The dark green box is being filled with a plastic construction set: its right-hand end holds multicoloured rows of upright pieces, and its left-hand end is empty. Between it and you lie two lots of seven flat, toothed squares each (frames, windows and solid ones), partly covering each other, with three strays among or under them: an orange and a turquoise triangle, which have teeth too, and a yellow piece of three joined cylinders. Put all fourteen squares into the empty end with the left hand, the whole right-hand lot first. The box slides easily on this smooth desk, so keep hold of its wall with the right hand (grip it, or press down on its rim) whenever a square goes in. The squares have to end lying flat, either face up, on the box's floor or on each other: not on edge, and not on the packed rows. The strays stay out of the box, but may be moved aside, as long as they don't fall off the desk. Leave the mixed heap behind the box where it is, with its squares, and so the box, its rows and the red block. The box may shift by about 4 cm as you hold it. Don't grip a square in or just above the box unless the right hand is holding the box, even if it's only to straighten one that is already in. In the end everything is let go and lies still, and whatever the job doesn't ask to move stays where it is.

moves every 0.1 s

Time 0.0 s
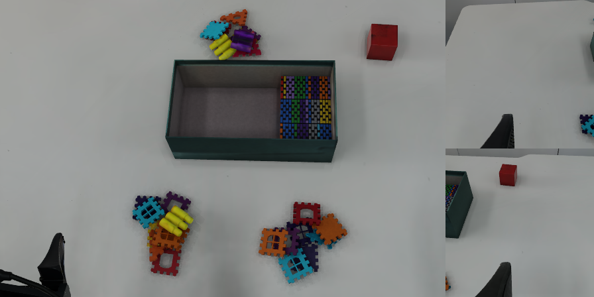C566 R581644278498551586600499502100 L422643284496550586600506501099

R497503511496499502500 L506505507495503497500
R494506521491498503500 L511510514490506494500
R485513542483496505488 L527521526479511489493
R477518557477496506488 L542528535470514486493
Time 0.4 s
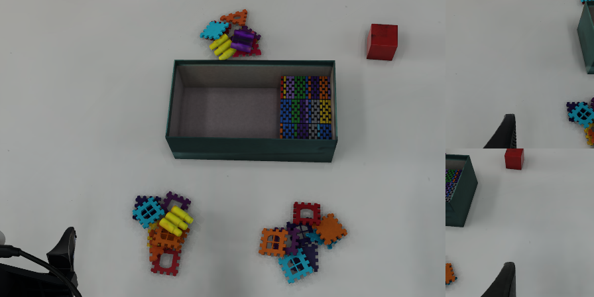C566 R580646284495560580600502505095 L425646287502559581600502496097

R468522566475496506485 L553532535466514487491
R475512547485498504491 L545522524476509491494
R472511547487499503495 L551521522476508493500
R469514553486500501491 L559523521475505498494
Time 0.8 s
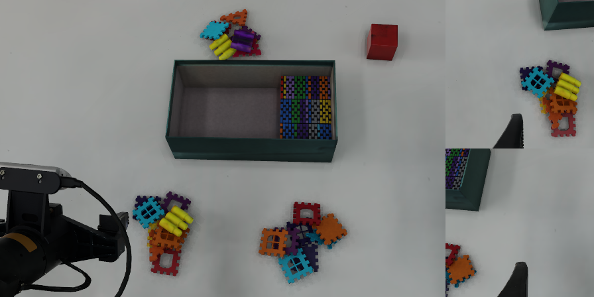C566 R570655302488580559599510507078 L442657296519585550598489483087

R460520563482499500491 L571528522472506501494
R455523565484500499488 L580531517474504502491
R454525565486501498492 L580532515477502505494
R453527564488502497489 L580533512480500506492
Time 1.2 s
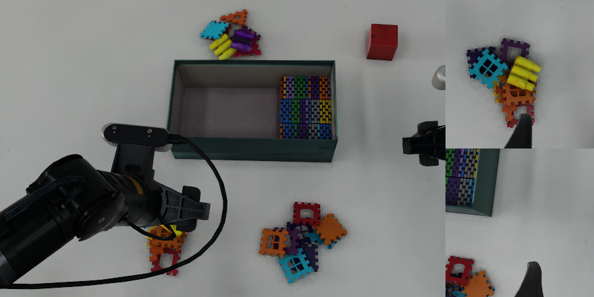C566 R558664320489591541599510506065 L463666301515596525597489480078

R453527564490503497492 L580535510483499507495
R454529562491503496488 L579536508486497506493
R456531560491504495492 L578538506488496507495
R461529555492505494490 L571539505489495506493
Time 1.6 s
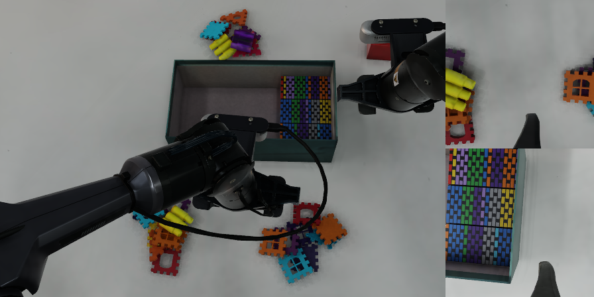C566 R543674341493595530600507502051 L490677305507599509598494482070

R464527551494506494493 L565538505491495506495
R472522542496506495492 L551533504492495505495
R478518535497506496495 L542528503494495504500
R487511524498505497500 L529520500495496503500
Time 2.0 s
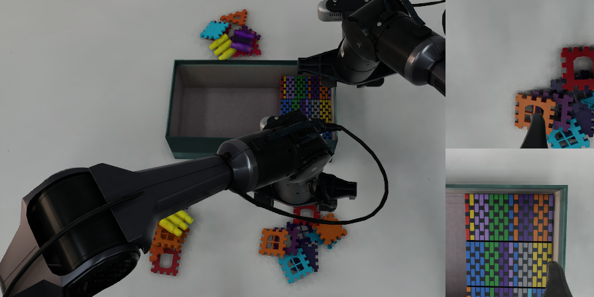C566 R532683357499597524600502495040 L509689308502600502599499487063

R492506517498503497500 L520514498496497502500
R497502509499502498500 L510508496497498502500
R500499504 L505504496
R501498501 L502503495
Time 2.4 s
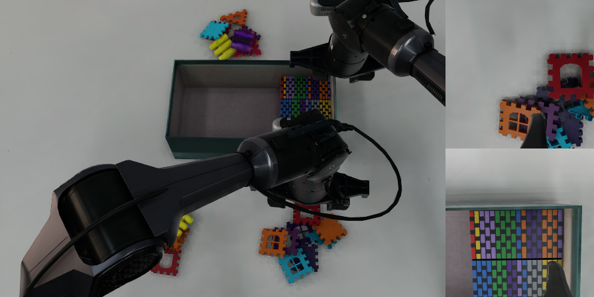C566 R530686361501597522600500493040 L513692309501600501599500490063

R501498501 L501502495
R501497501 L501503495
R501498501 L501503495
R501498501 L501502495
L501501497
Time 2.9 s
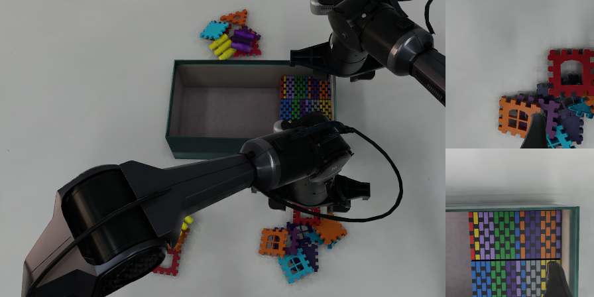C566 R531685361502597523600500492040 L514692308499600500599500490063

hold
hold
hold
hold
R500511501 L501512503
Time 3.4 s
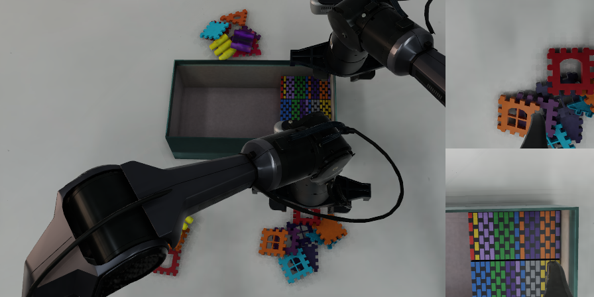C566 R531685361502597523600499492040 L514693307499600499600501490063

R500521501 L503524506500501500500
R500530503 L504536509
R500534505 L506542513501502498500
R500529506 L504535512
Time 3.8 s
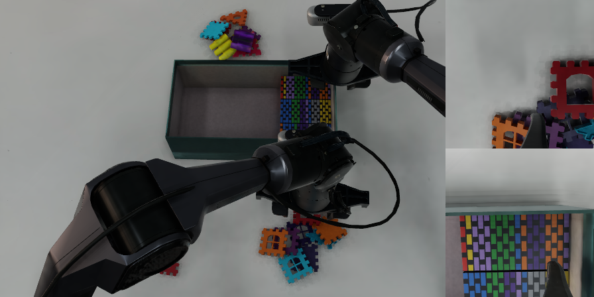C566 R530693362503598522600499493040 L515703308498600498599502489063

R501522507 L502526509
R502513505501500500461 L500514506
R502506504501500500461 L499507503
R502503503501500500475 L498504502
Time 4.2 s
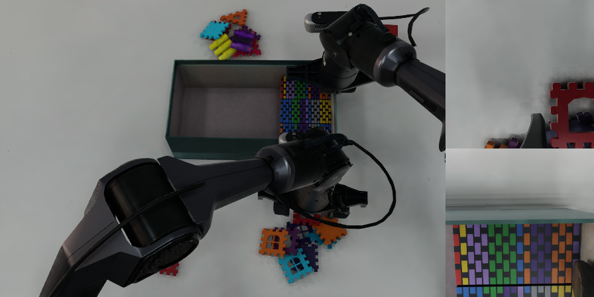C566 R530697362503598522600498493006 L516708310499600499599501489063

R502502503501500501495 L497503502
R502501503 L497503502
R502502503 L497503502
R501501503 L498502502
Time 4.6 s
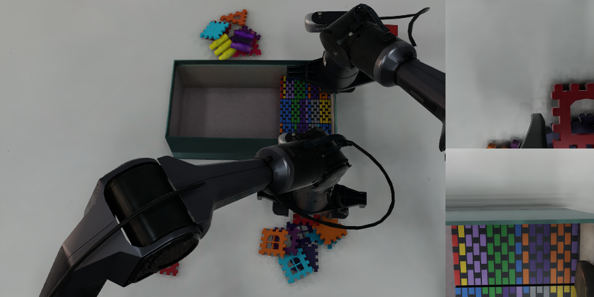C566 R530697362503598522600498493003 L515708310499600499599501488063

R501501502 L499501502
R501501502
R501501502
R501501502
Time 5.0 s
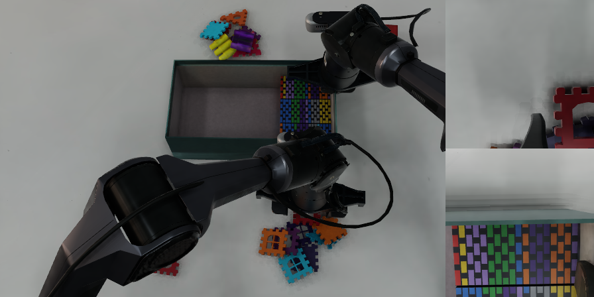C566 R530697362503597522600499493002 L515708310500600499599500488063

R501501502
R501501502
R501501502
R501501502
R501501502 L499491499
R501501502 L499483499
R501501502 L499474499
R501501502 L500467500
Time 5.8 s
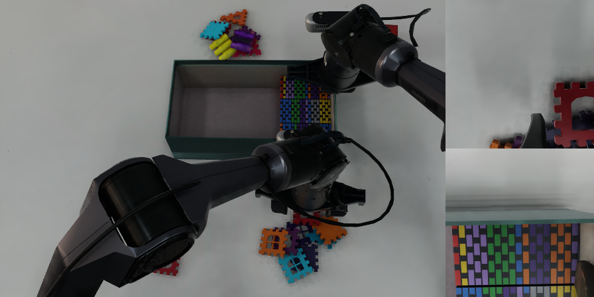C566 R530697362503597522600499493002 L515706310499600499599501489063

R501501502 L501469500
R501501502 L503474501
R501501502 L503482501
R501501502 L503487500
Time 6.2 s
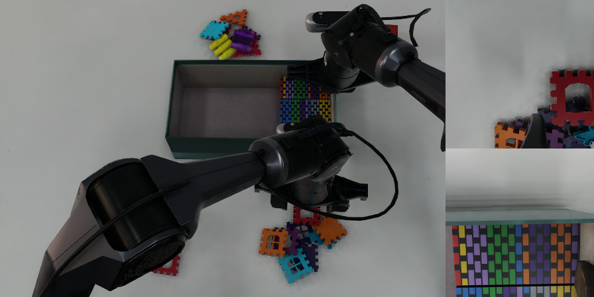C566 R530697362503597522600499493002 L514701310499600499599501489063

R501501502 L502489500
R501501502 L503490500
R501501502 L503490500
R501501502 L503490500
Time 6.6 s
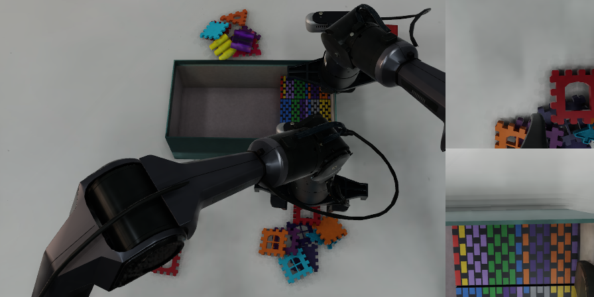C566 R530697362503597522600499493002 L514700310499600499599501489063

R501501502 L503492500
R501501502 L502495500
R501501502 L501498500
R501501502
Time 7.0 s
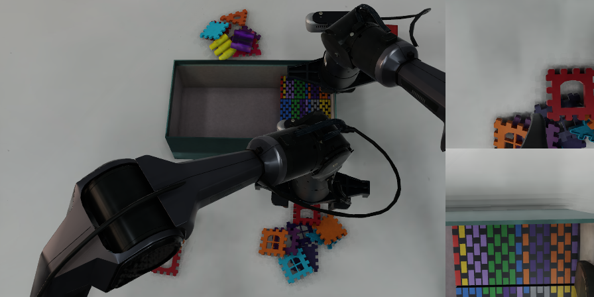C566 R530697362503597522600499493002 L515698311500600499599500489063

R501501502
R501501502 L501512502497500501500
R501501502 L501524505494500501500
R501501502 L500530505494500501500
R501501502 L497532504495500502500
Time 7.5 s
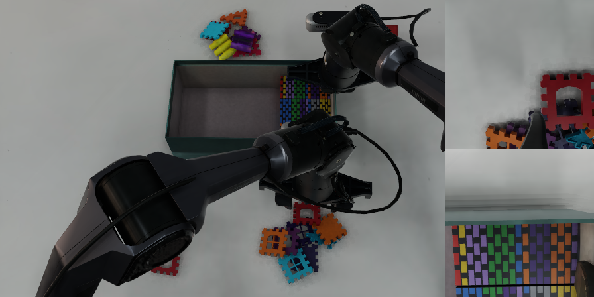C566 R530697362503597522600499493002 L516701311500600495599499488063

R501501502 L496522503
R501501502 L498513503
R501501502 L499508503
R501501502 L499507504
R501501502 L500507504
R501501502 L500507504
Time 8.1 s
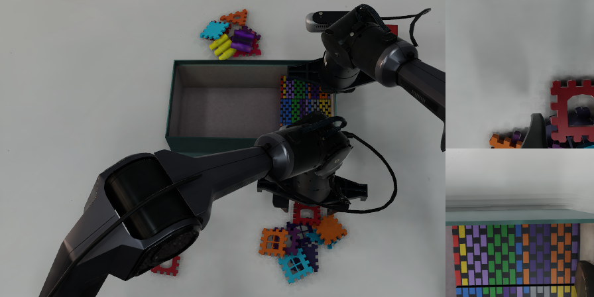C566 R530697362503597522600499493002 L515705311498600493599501488063

R501501502 L499506503
R501501502 L499504502
R501501502 L499502501
R501501502
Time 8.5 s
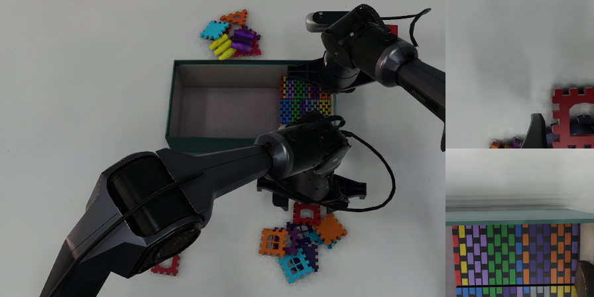C566 R530697362503597522600499493002 L515707312498600493599501488063

R501501502
R501501502
R501501502 L500508499
R501501502 L501515499
R501501502 L501518499
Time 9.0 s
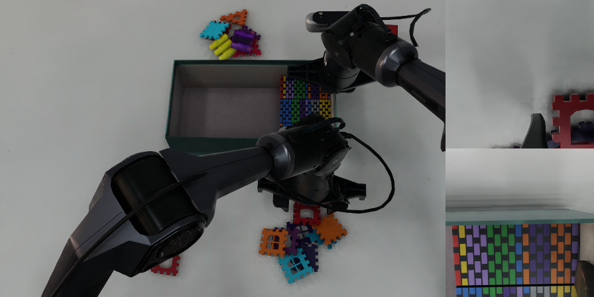C566 R530697362503597522600499493002 L516709312499600493599501489063

R501501502 L500516498
R501501502 L500512498
R501501502 L499509498
R501501502 L499507497
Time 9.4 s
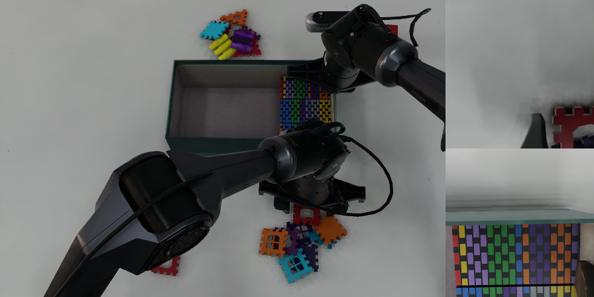C566 R530697362503597522600499493002 L516712312499600493599500489063

R501501502 L498508497
R501501502 L498507497
R501501502 L498507497
R501501501 L498507497500501501471
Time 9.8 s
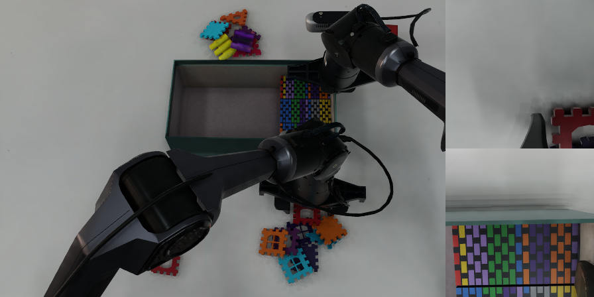C566 R530697362502597522600499493002 L516712312499600493599500489063

R501501502 L498507497500501501471
R501501502 L498507497500501501484
R501501502 L497506497500501501489
R501501501 L498506497500501501489
R501501502 L498507497500501501489
R501501502 L497498497
R501501501 L497488498
R501501501 L492476500
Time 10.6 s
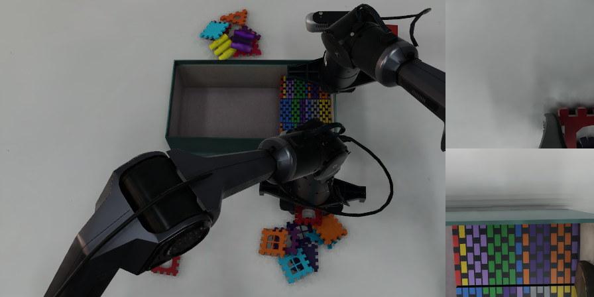C566 R530697362502597522600499493002 L516712312499600494599500489046

R501501502 L488464503501500501490
R501501501 L487463505
R501501502 L488468506
R501501501 L490480504
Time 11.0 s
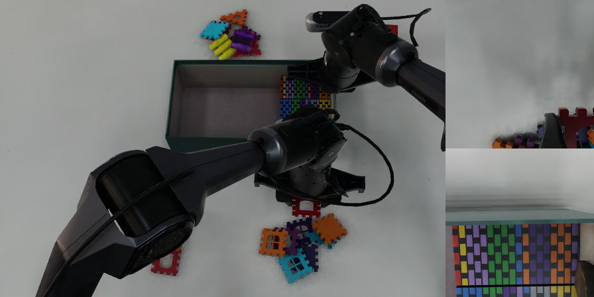C566 R530697362502597522600499493002 L514703313501600494599499490046

L492488501
R501501502 L494491500
R501501501 L496492500
R501501501 L496492500
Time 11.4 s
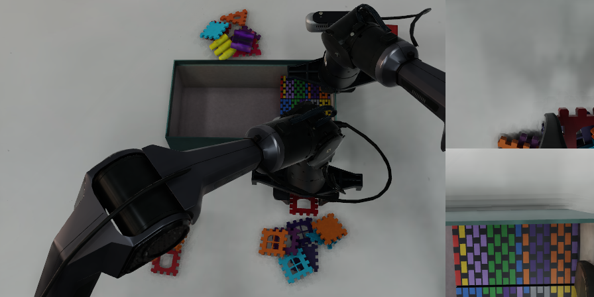C566 R530697362502597522600499493002 L514703314500600494599499490046

R501501501 L496492500
R501501502 L497493500
R501501501 L498496500
R501501501 L498498500
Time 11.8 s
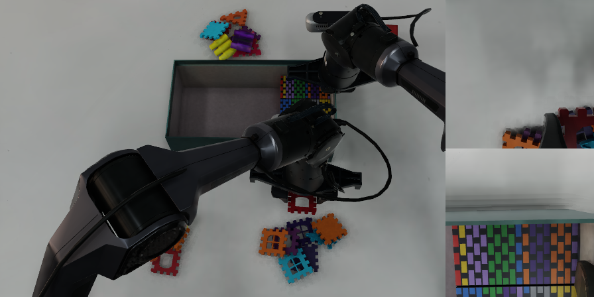C566 R530697362502597522600499493002 L513701314499600495599500489046

R501501501
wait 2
R501501501
R501501501 L493491506
R501501501 L485482511501499500490
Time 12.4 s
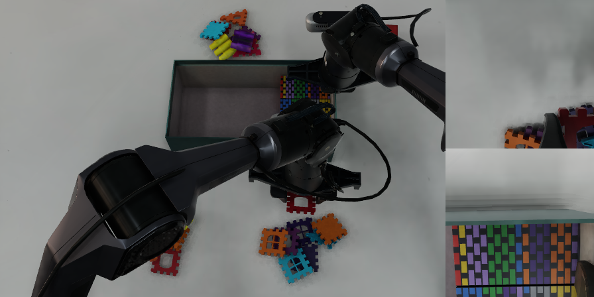C566 R530697362502597522600499493002 L512699314499600495599500489046

L467469524
R501501502 L452460536502498500490
R501501502 L441469543503498500490
L438480545503498501490
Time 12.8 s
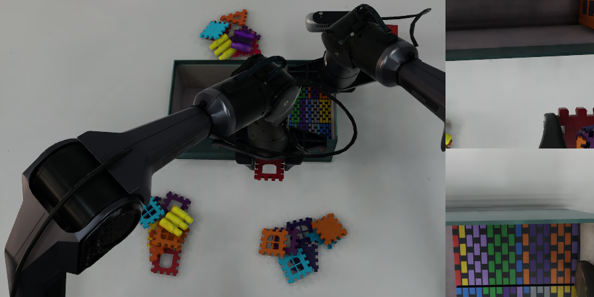C566 R530697362502597522600499493002 L497688326500600497600500492046

L446492539
R501501501 L454498533502500501490
L469499522
L480500515
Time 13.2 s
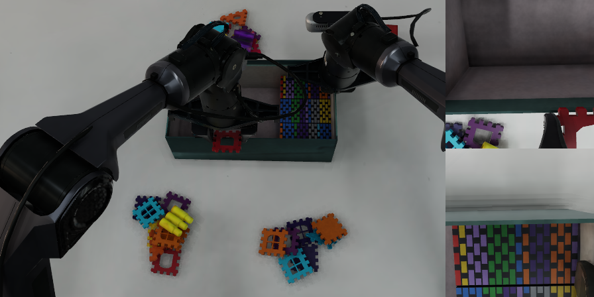C566 R530697362502597522600499493002 L482687337499600498600501494046

R501501501 L492500509
R501501501 L498500505
L501500503
R501501501 L501500503
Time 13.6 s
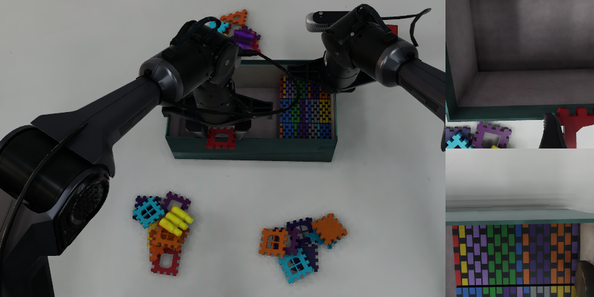C566 R530697362502597522600499493002 L481687338499600498600501493046

R501501501 L501500503
L501500502
R501501501
hold
R501501501 L501500514501499499490
R501501501 L502500527502499499490
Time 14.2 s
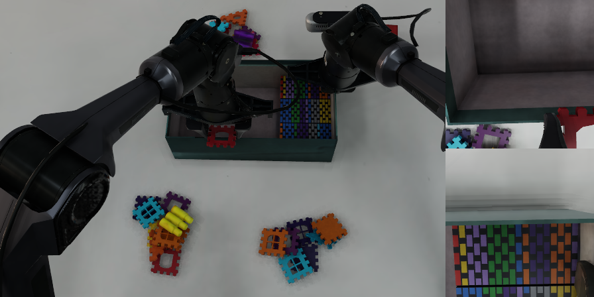C566 R530697362502597522600499493002 L481686338499600499600501493046

L503500548506499499490
L502502561508500498490
R501501501 L501511557506500499490
R501501501 L499519548504500500490
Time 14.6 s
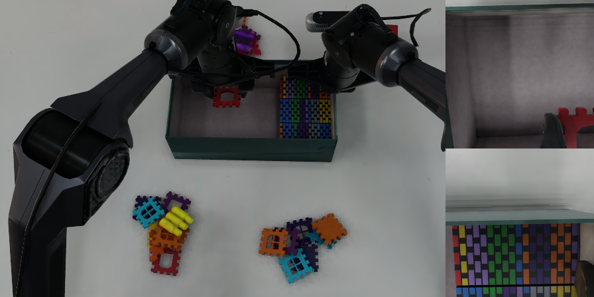C566 R530697362502597522600499493002 L483687359503600509600497494046

R501501501 L499539527499500502490
L499556512496500503490
R501501501 L500559504496500503490
R501501501 L501555503
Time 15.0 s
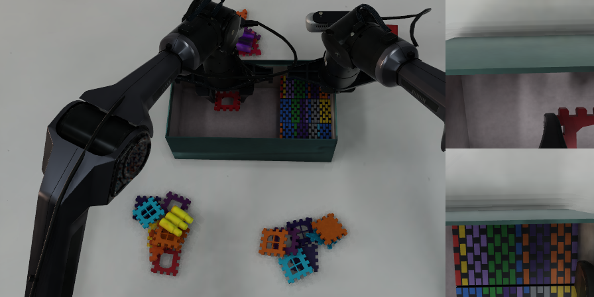C566 R530697362502597522600499493002 L483703363500600505600500494046

L501539503
R501501501 L501528502
L500519501
R501501501 L500513500
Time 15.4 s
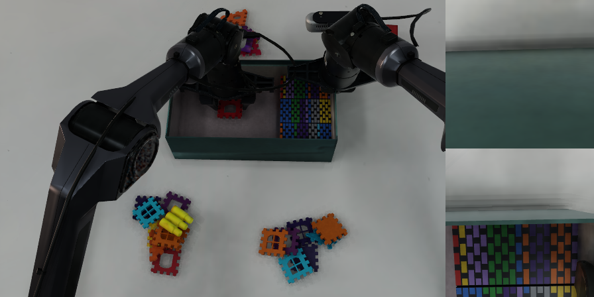C566 R530697362502597522600499493002 L483710364501600506600500494047

L499509499500500500514
L499508499499500500511
L499507499499500501507
L499506499
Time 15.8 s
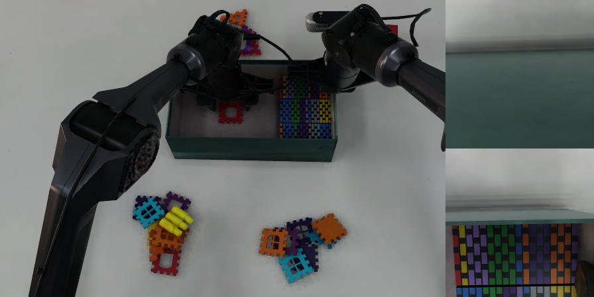C566 R530697362502597522600499493002 L483711364501600506600500494057

R501501501 L500505499
L499504500
L499502500
hold
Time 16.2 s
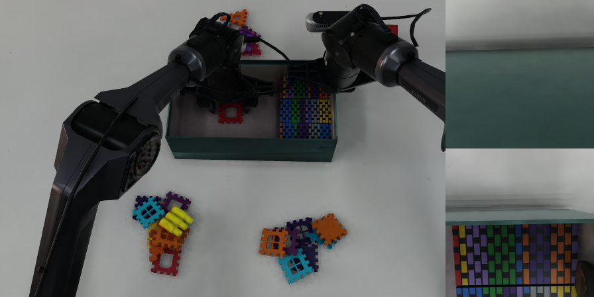C566 R530697362502597522600499493002 L483712363500600505600500493057

R501501501
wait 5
L500488500
L500476499498500500500
L500455499499500499500
L500436498501500497500
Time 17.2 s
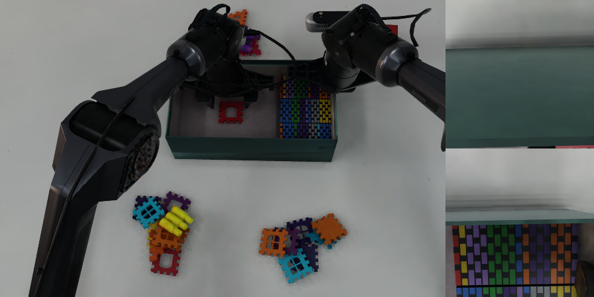C566 R530697362502597522600499493002 L483708364499600504600501494057

R501501501 L505435492503502495500
L511444486504504495500
L523466468500514496500
R501501501 L534484449495524499500
